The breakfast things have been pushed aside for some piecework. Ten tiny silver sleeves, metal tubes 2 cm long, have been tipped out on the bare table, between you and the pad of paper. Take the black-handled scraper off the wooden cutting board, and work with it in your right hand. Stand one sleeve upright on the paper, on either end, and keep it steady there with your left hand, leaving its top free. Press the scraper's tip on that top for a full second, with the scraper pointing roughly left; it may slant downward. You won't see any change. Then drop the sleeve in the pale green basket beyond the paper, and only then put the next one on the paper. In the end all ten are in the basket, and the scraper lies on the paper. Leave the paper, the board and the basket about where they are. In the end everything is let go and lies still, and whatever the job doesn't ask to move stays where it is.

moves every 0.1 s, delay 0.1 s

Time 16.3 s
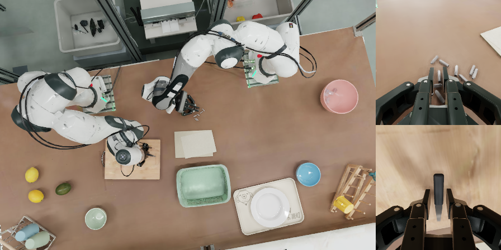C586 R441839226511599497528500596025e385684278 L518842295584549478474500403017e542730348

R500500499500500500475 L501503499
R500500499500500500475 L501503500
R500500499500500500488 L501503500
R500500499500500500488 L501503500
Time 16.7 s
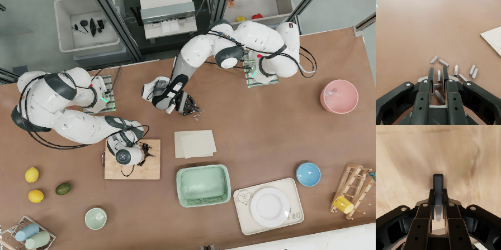C586 R441839226511599497528500596013e385684278 L518842295584549478474500403017e542730348

R500500499500500500488 L501503500
L501503500
L501503500
L501503500
L501503500
L501503500500500501484
L501503500500500501484
L501503500500500501486
L501503500
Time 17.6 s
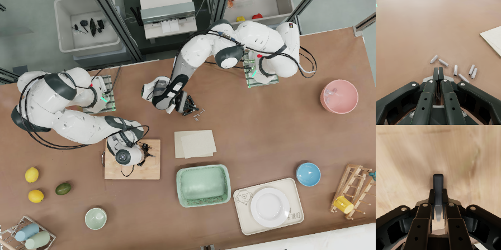C586 R441839226511599497528500596012e385684278 L518842294584550478474500403004e542729348

L501503500
L501503500
L501503500
L501503500
L501503500
L501503500
L502495500501499504497
L502488500502498509497
L502484498504497516497
L503479498506496522497e530437502
L500476486507495526497e534435496
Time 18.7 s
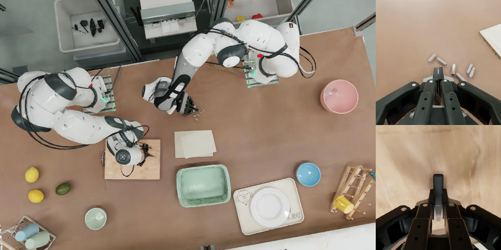C586 R441839226511599497528500596012e385684278 L517842293580557479476499403004e544725348

L499473477507495526497
L499472472507495524497
L497475471507495522497
L499480479507495517497
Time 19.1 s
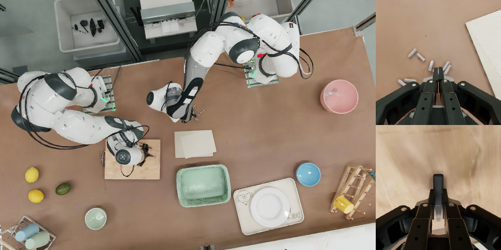C586 R441839226511599497528500596012e385684278 L513838283561578485479497402004e551712345

L497483478506495516497
L494484476506496517497
L494486481505497515497
R500490501 L493484478506497516497
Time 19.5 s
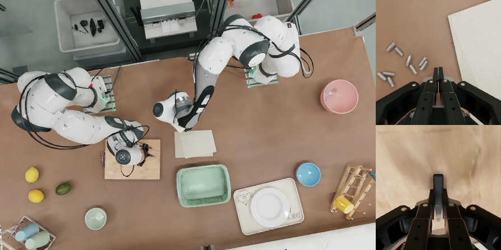C586 R441839226511599497528500596012e385684278 L510836272545589490484497401004e556705339

R500480501 L492483476506497518497
R500478501 L493484481506497515497
R505474506505497500490 L493483478506497516497
R510472512510493499490 L490483477506497518497
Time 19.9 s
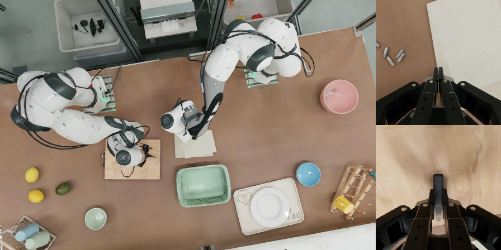C586 R442837225511599498527499596012e384683279 L506833259527596494488497401004e560703333

R511474512511493498490 L489485484506498516497
R517479513514491498490 L489485481506498518497
R521486516517489498490 L486484479506497521497
R518491514514492498490 L489486488505498516497
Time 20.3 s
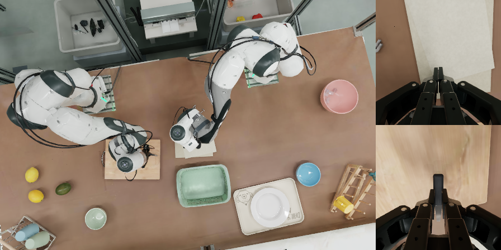C586 R445832228510599509519489598012e383682280 L503832250511599496492497400004e563702328

R524495514516491498490 L491487491505498517497
R527500516519489498490 L489488494505498520497
R533501518522487499490 L489491500505498524497
R538502517523487499490 L494493504504497526497
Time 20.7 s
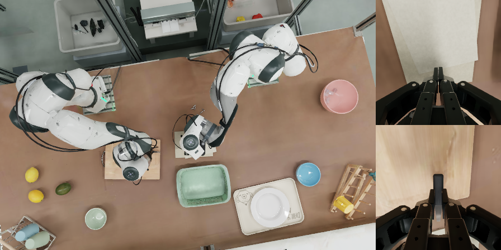C586 R450830232506596527506473596012e385685275 L499831240488599497497497400004e567701321

R541502517524487500490 L498498511504497525497
R542503517524486501490 L499500516504497525497
R546505516522487501490 L497502519504499517497
R549507515519488501490 L495503518503501510497
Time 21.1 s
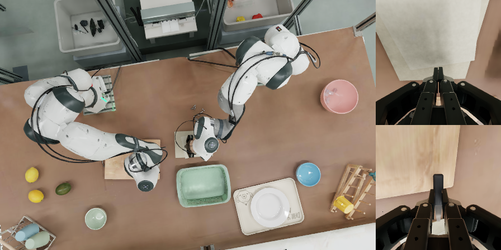C586 R459830236500589545495455589012e391692267 L500835238467594496504497400004e572700316

R538507511513491501490 L490497517503503505497
R535508509508494501490 L488495516502503504497
R531507509504496501490 L488495516502503504497
R529504509502497501490 L490497515503503503497
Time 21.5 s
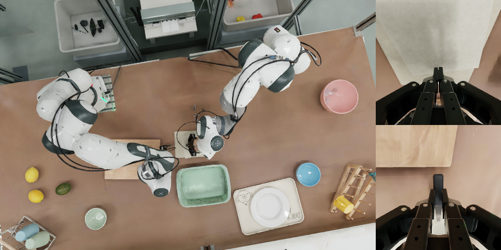C586 R471834238496583556489444582012e398703258 L501838240463593496505497400004e574700313

R521500509 L492499516503503503497
R513498508 L493500515503503503497
R506496506 L493500515503504503497
R503496505 L492501515503504503497
